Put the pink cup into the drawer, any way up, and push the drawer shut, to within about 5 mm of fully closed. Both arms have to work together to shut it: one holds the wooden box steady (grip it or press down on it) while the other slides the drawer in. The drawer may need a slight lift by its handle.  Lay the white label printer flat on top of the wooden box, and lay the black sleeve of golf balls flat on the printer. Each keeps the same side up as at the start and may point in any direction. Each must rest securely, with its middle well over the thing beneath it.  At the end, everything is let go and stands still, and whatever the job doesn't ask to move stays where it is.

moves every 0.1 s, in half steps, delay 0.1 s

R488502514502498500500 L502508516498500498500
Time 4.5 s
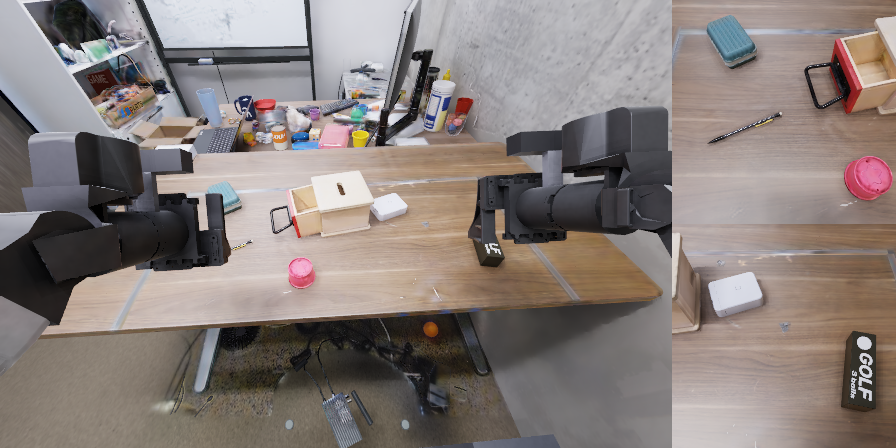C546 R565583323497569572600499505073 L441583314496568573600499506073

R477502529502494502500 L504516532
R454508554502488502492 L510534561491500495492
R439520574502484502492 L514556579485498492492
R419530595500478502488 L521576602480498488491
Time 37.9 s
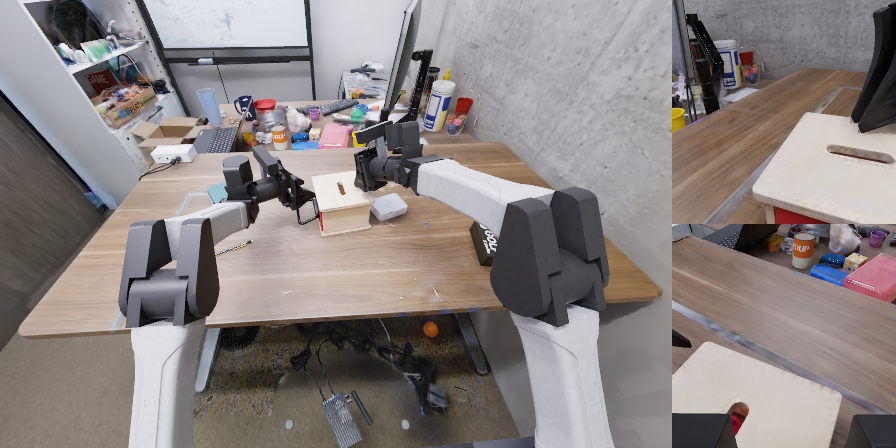C546 R511605391448545572581499559020 L476611392582509556556504417064

R493524493494500499500 L534552486488504498500
R493524493494502499500 L531550486488504498500
R491524493494500499500 L524542485490504499500
R491524493492500499500 L513528488492504499500
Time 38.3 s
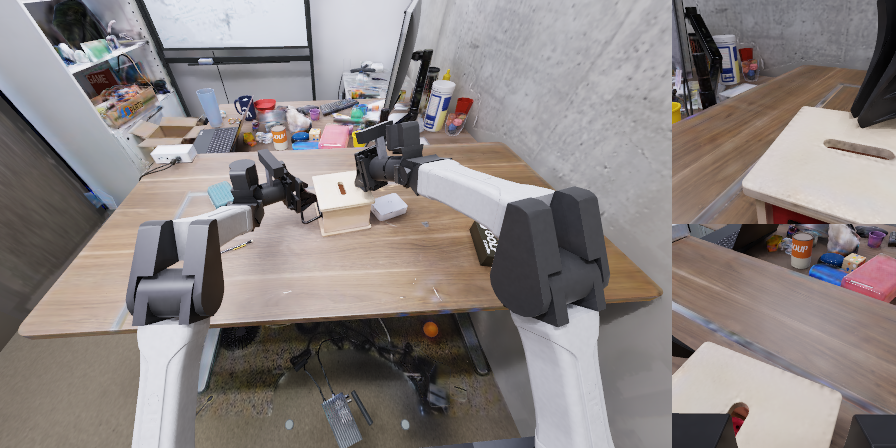C546 R511605391449545573581498558020 L479614392582509556556502417064

R491526491492500499500 L509526489494504499500
R489524491494500499500 L509526489494504501500
R489524493494500499500 L509526489494504501500
R491524491492500499500 L509524491494504501500
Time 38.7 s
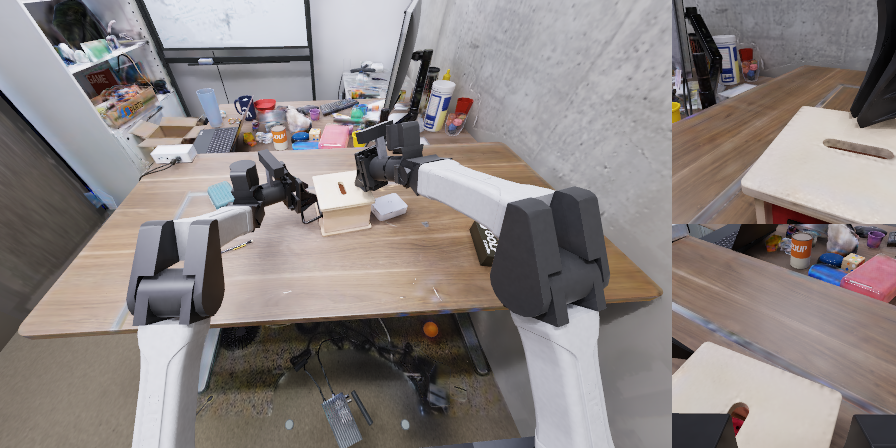C546 R511605391449545573581498558020 L479614392582509556556502417064

R491524491492500499500 L509524491494504501500
R491524491492500499500 L509524491494504501500
R489522493494500499500 L509524491494504501500
R489522493494500499500 L509524491494504501500
R489524491494500499500 L509524491494504501500
R491524491492500499500 L509524491494504501500
R491526491492500499500 L509522491494504501500
R491524491492500499500 L509522491494504501500
R489524491494500499500 L507522491
R489524493494500499500 L507520491
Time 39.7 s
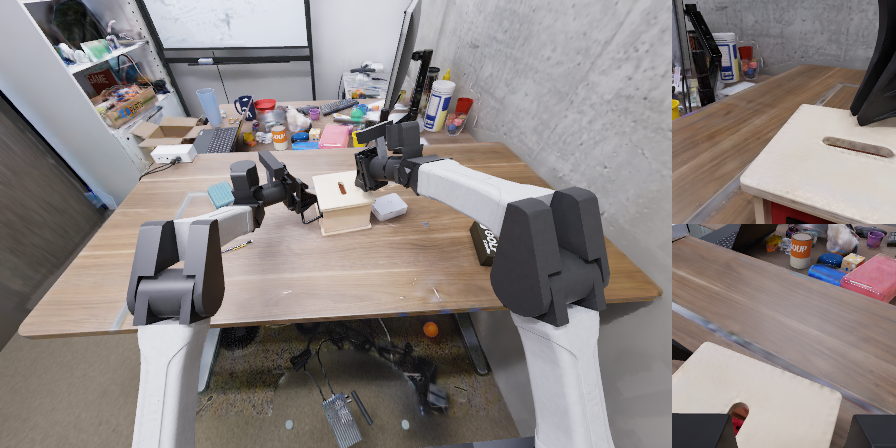C546 R511605391449545573581498558020 L479615392582510556556501417064

R491524491492500499500 L507520491
R489524491492500499500 L507520493
R489524491494500499500 L507516493
R489522493494500499500 L507512495
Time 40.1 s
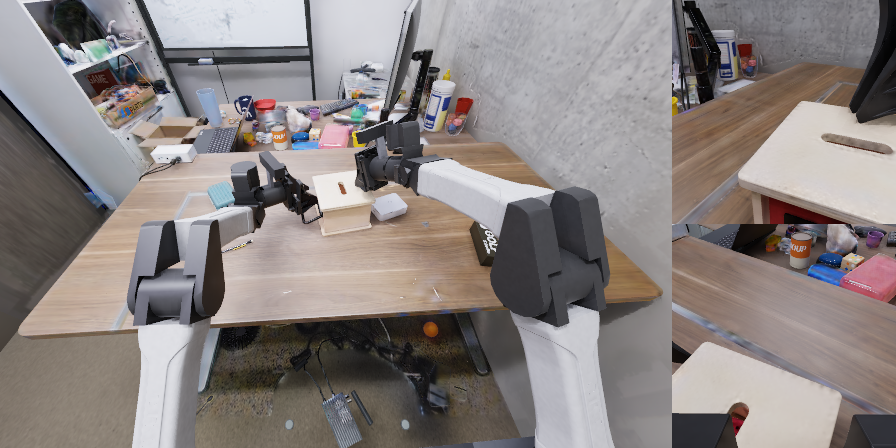C546 R511605391449545573581498558020 L479616392582510556556500417064

R489524491492500499500 L505512495
R489524491492500499500 L505510495
R489524491494500499500 L505510495
R489522493494500499500 L506508497
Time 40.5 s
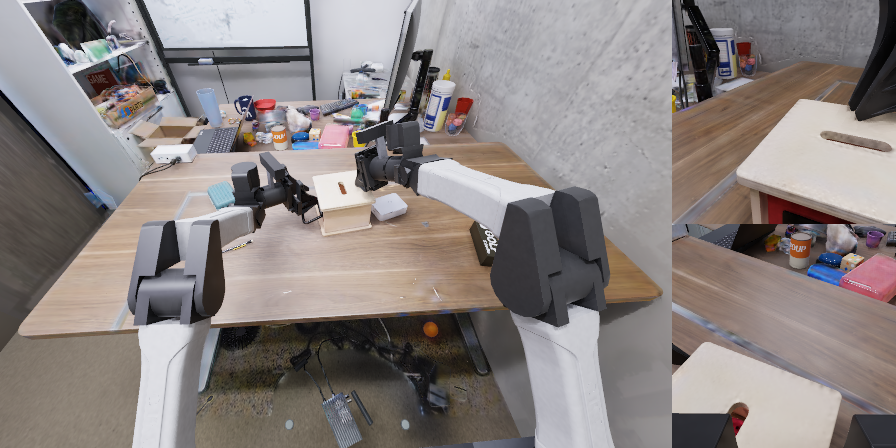C546 R511605391449545573581498558020 L480616391582511556556499417064

R489524491492498499500
R487524490492498499500 L502496500
R487522492494498501500 L502496500
R487522492494498501500 L502496500
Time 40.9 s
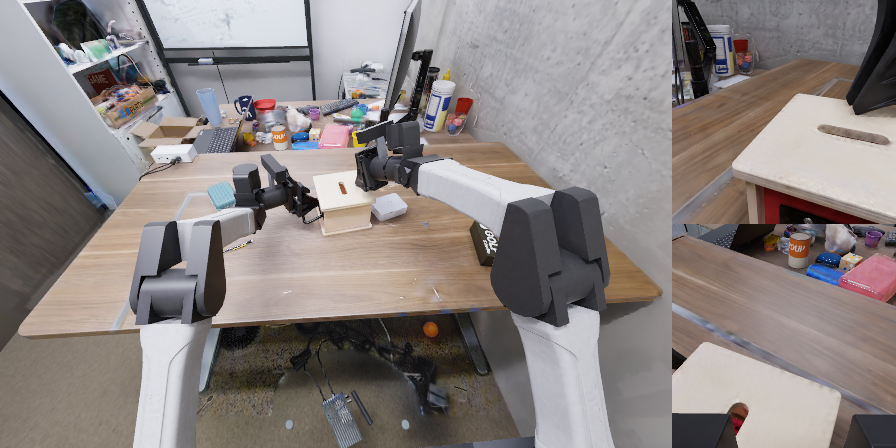C546 R512605391449545573582498558020 L480618391583511555555499417064

R487526490492498499500 L502496500
R487526490492498499500 L502496500
R487524490492498499500 L500496500
R487524492492498499500 L500496500
R487522492494498501500 L500496500
R487504490496498500500 L486484498500494500500
R488490487498498502500 L471470496498486502500
R490456483504498503500 L456448487498478502500
R491424479509498507500 L441430477499474504500
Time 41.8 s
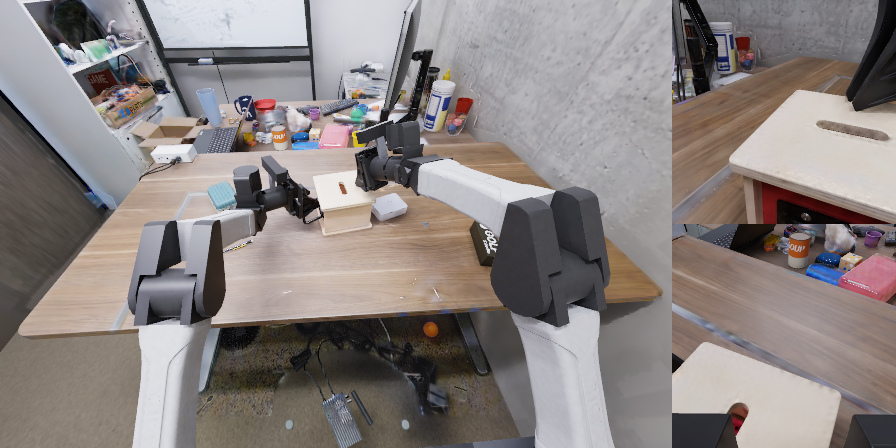C546 R512605391449545573582498558020 L480619390582513556557498418064

R495394478515498508500 L434416470499468504500
R500364482522498511500 L426400471503460506500
R516350484522504511500 L420374454507446507507
R531338486522510511500 L416350438509436511507
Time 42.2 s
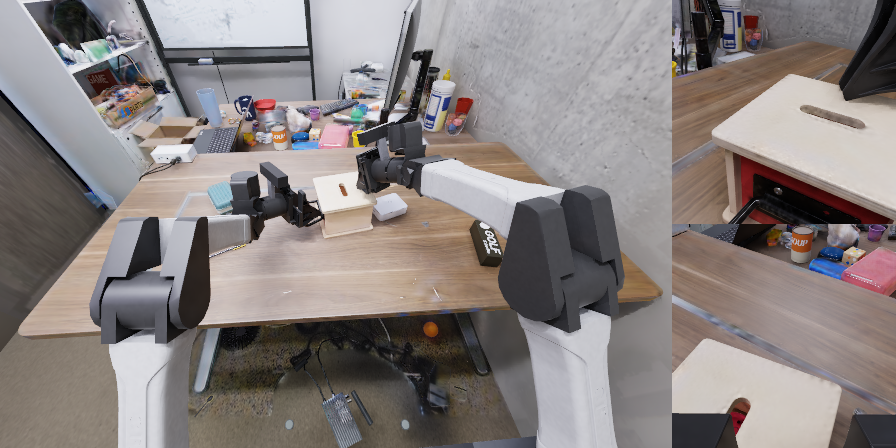C546 R513605388449548572581499558020 L479619379576521561563491423065

R557340489517524510513 L417330436513432510506
R588342493515536508513 L416320444517432510500
R617352498511546507517 L417346462517438508500
R633362501509552505508 L418378476515444504500
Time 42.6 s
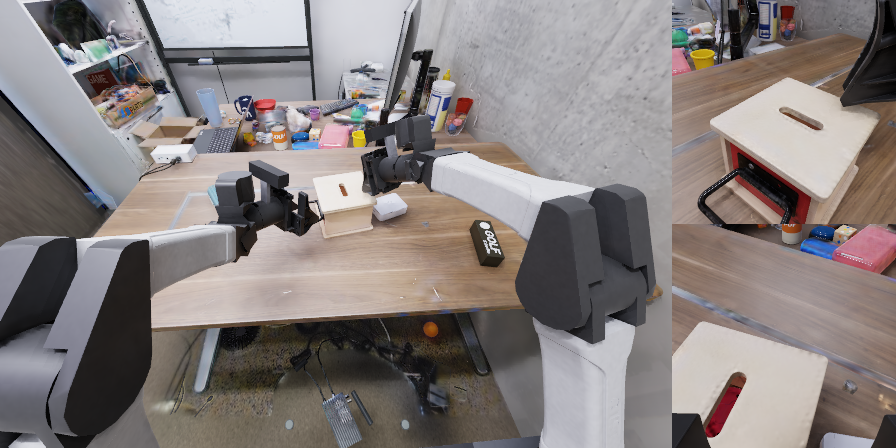C546 R517603383454554571584501554034 L477608364563528573577494436072

R615382504510552503513 L423412498512456502500
R594396506512550502506 L429430509512464500500
R562420508512548502505 L436432516514472498500
R541442509510548503500 L439426516514476498500
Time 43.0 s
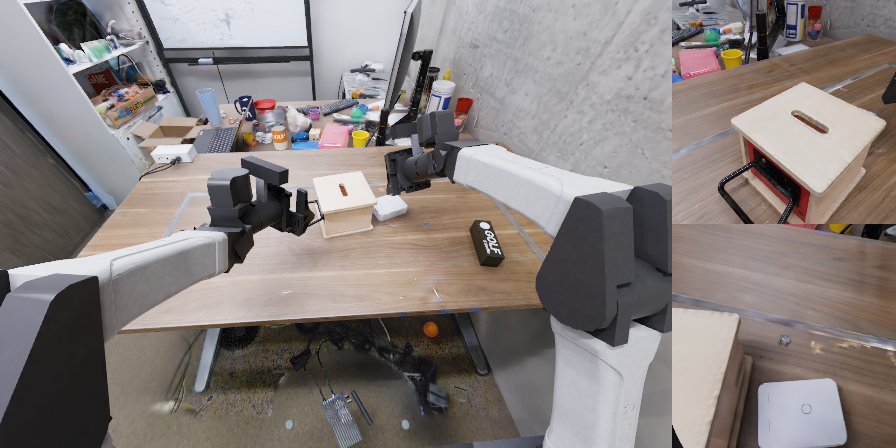C546 R537605381476565572595501531049 L474602359551531580585498447072

R528464515508548503500 L443422515516478496500
R519488520506548503500 L446420517516480496500
R509496521506542503500 L455422514518484496500
R499494520506534503500 L461438513514486498500
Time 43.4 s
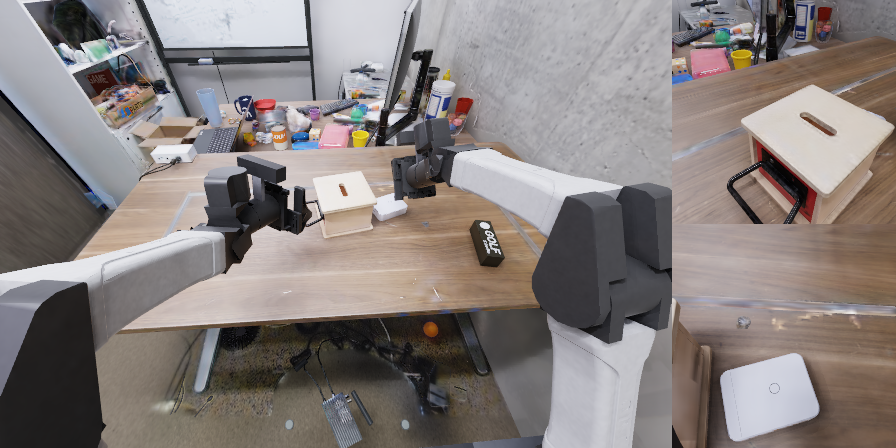C546 R543610380492569572599499513049 L473600359548531582587497450072

R495460523515524504500 L473460511510492499500
R494428531523516507500 L489480509506496499500
R494412533525512509500 L497488508
R492410533525508509500 L501490506
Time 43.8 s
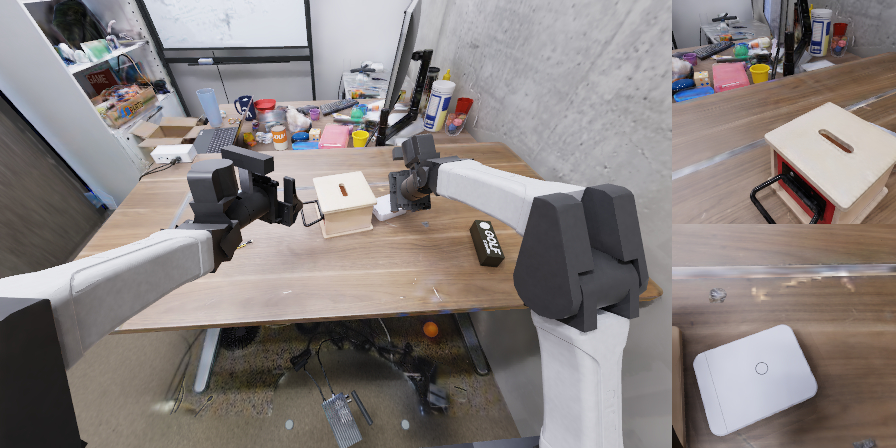C546 R544620378502575566600496501049 L468594360543526586590499456072

R490410533525506509500 L501492506
R490410533525506507500 L500494504
R490412532525504507500 L500498504
R489418528523502507500
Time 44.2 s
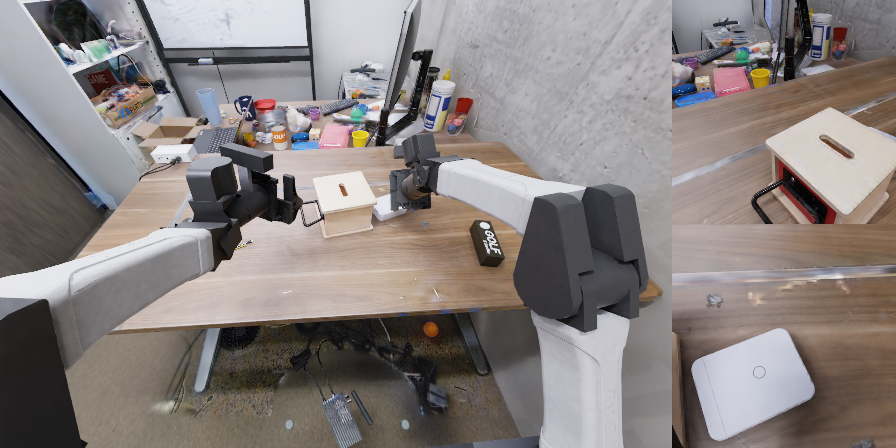C546 R544619380503573568600497499049 L468592361543524587590500456072

R492434517517500504500
R495448509512500502500
R497464504508500501500 L500504500
R498484500 L500504500
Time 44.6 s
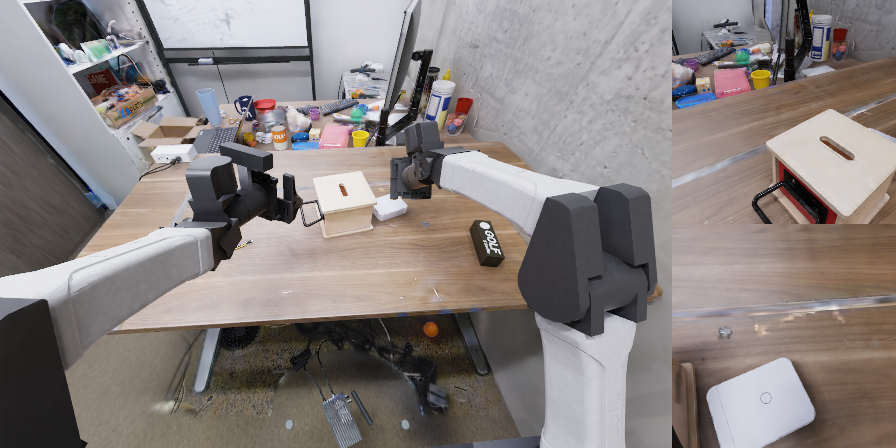C546 R543611382502568574600499498049 L468592361543524587590500456072

L500504500
R502508500 L500504500
R502508500 L500504500
R502508500 L500504500
R502508500 L500504500
R502508500
R502508500
R502508500 L500504500
R502508500
R502506500
R498508516502498500500
R496508535508496501500
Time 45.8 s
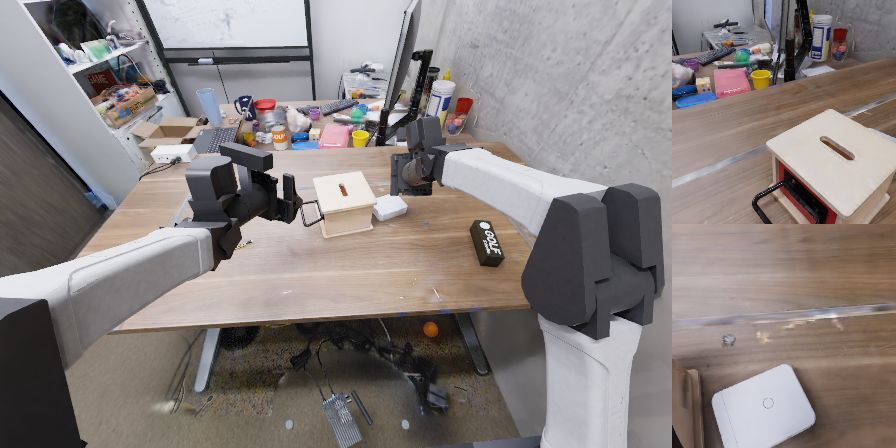C546 R542609383502566575600500498049 L468592361543524587590500456072

R492516567514494500500
R489538588516490498500
R490564596514488496500
R494578594511488495500
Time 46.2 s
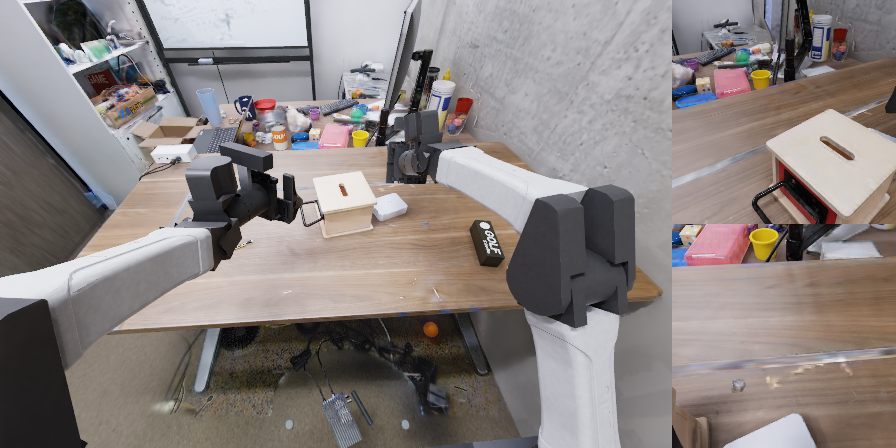C546 R539605395500555584600502500049 L468592361543524587590500456072

R499582577507490495500
R505578560503492496500
R507584541500494496500
R506592532
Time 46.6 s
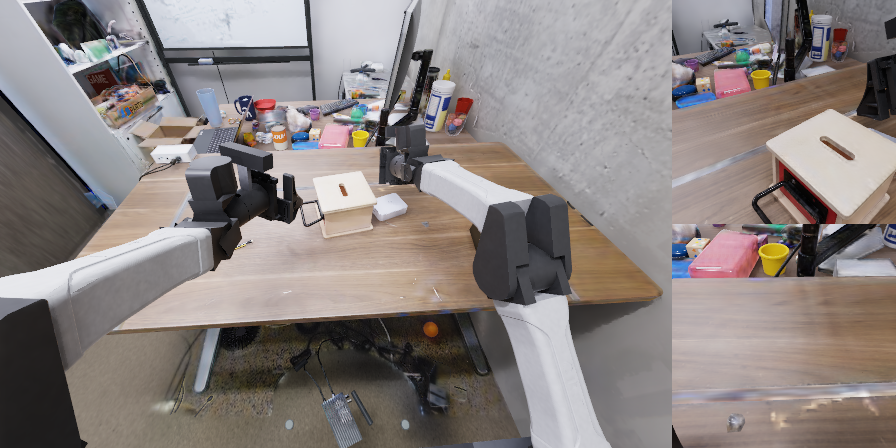C546 R538613407497548587600500503049 L468592361543524587590500456072

R506596519494496499500
R510596513492496497500
R511574507492498499500
R511550505494498499500
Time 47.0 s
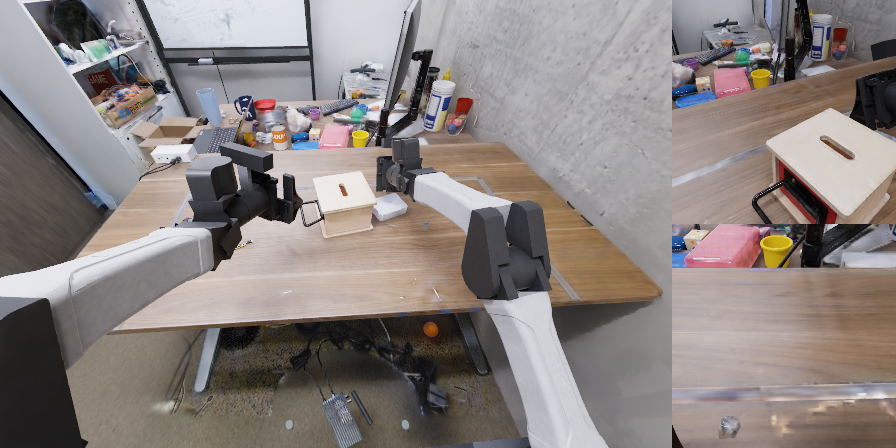C546 R537622410496548588600500504049 L468592361543524587590500456072

R511534505
R511530505
R510532503
R510534503
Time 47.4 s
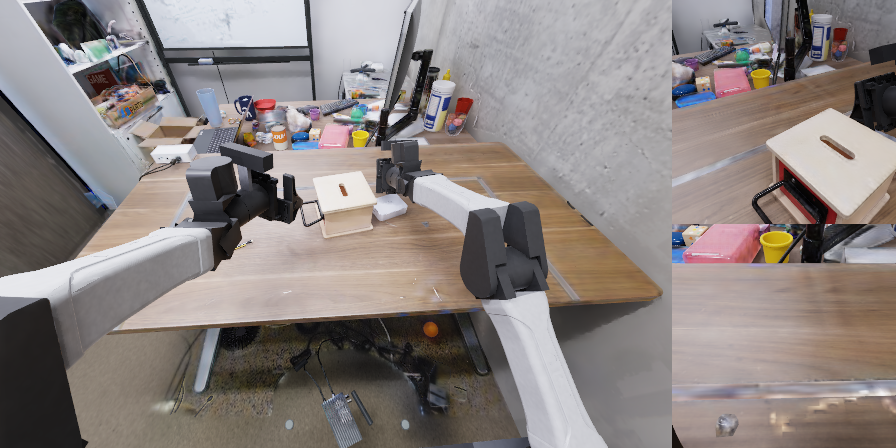C546 R537624411496548588600500505049 L468592361543524587590500456072

R510532501
R506528499
R502516498
R498504498
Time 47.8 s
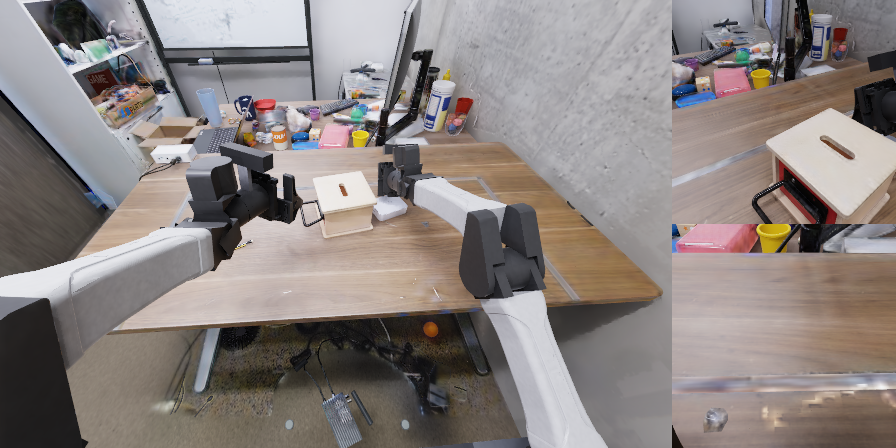C546 R539627411496550587600500505049 L468592361543524587590500456072

hold
hold
R499502488498500498500 L514502486497498494500
R501506478494498499500 L527506474496496486500
R504510455484496498500 L556512447493492473500
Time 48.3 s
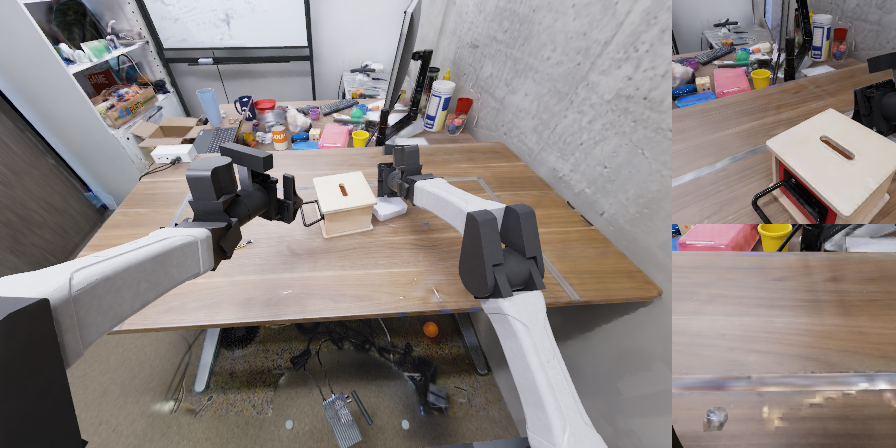C546 R539628411495550587600500505049 L468592361543523587590499456072

R506506435475494497500 L580524415487488461500
R509498410469490498500 L609524388483486448500
R511496398467488496500 L616514379484482439500
R514496389467486496500 L613512375484478434500
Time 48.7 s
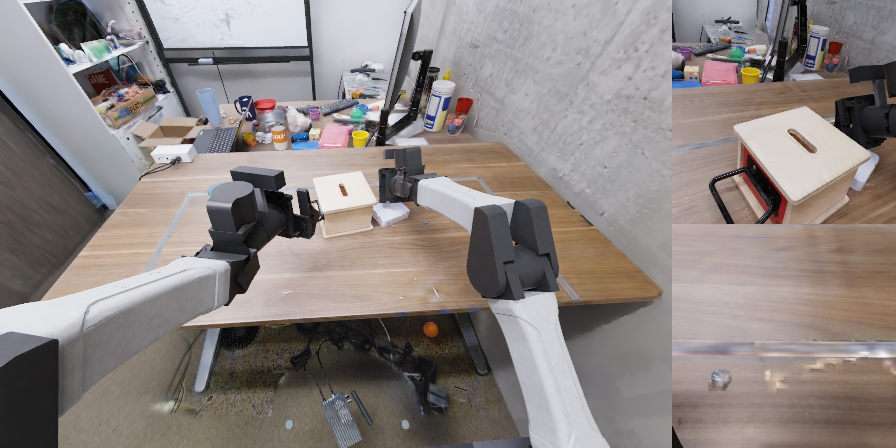C546 R539630404494558581600500508049 L478596353542520588591485460072

R516492389471486496500 L607520374479474430500
R516490387473486495500 L601526376477470430500
R518488387473484495500 L596526379477468428500
R516484389475484495500 L588524382477466428500
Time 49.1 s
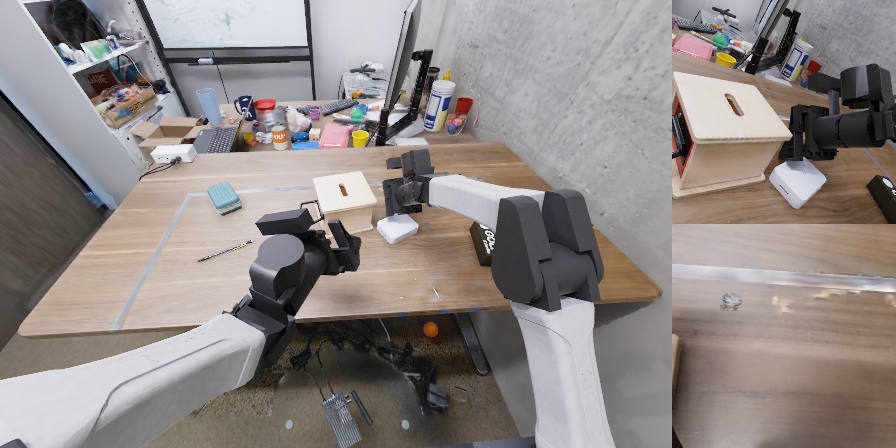C546 R541632386490573568599499515049 L503599330541512590582451470072

R516482389477484497500 L582524383477464428500
R516480389481486496500 L579530387477464430500
R516480389481486496500 L577546392473462433500
R518480387481484494500 L569572409472462435500
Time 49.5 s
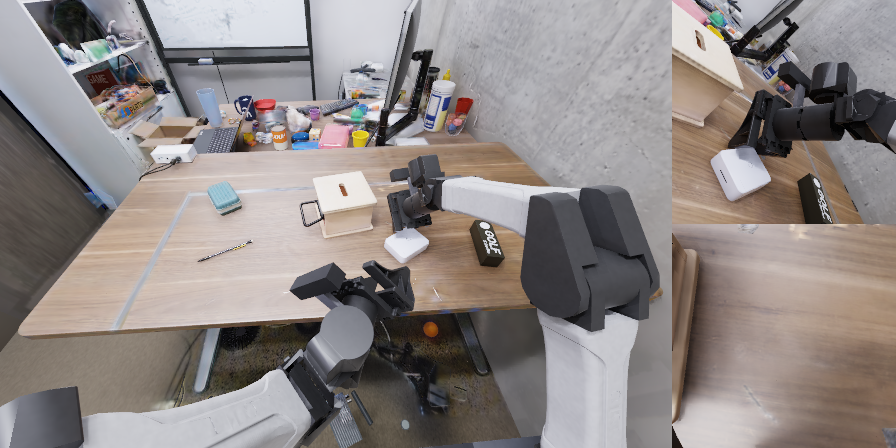C546 R544632369487582556597500523049 L524600311536506593561423482072

R518480389483484494500 L567576425475460433500
R518482389483484494500 L565578458479460430500
R518482389485486494500 L570576477485462427500
R518482389485486494500 L562576494487466431500
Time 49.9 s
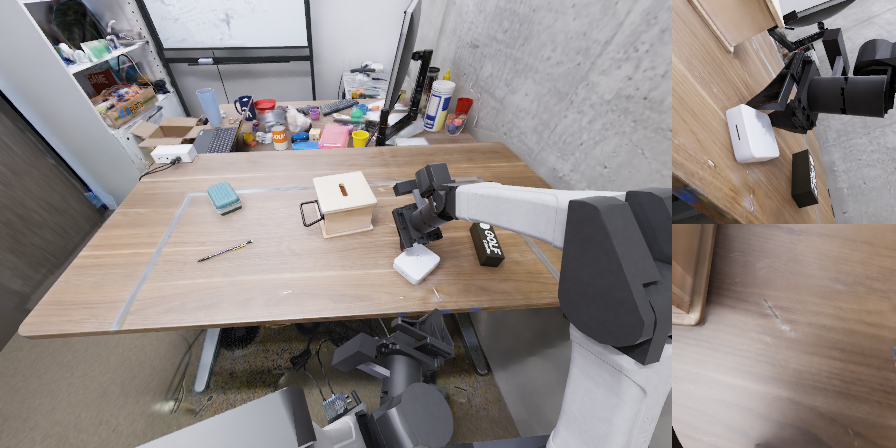C546 R546632354486587547595500530049 L537614298525510596542409499072

R516484389485486494500 L556578499488472437500
R514486405487486496500 L542556499492478449500
R510488420491488495500 L534536496495484456500
R505488445496492497500 L519512492498490470500
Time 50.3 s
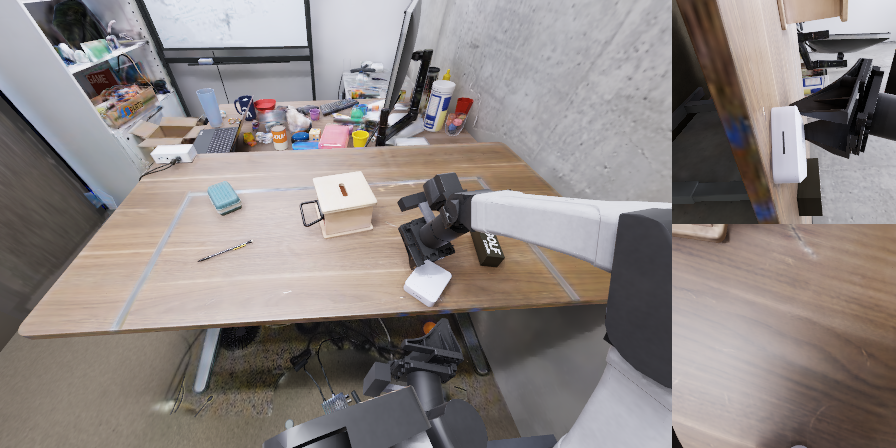C546 R549631338486592537593500537049 L548630299512511599512401510072

R503490461496496499500 L511502489500496482500
R503490473 L504498487499500490500
R501490474 L504498487
R501490476 L506498487
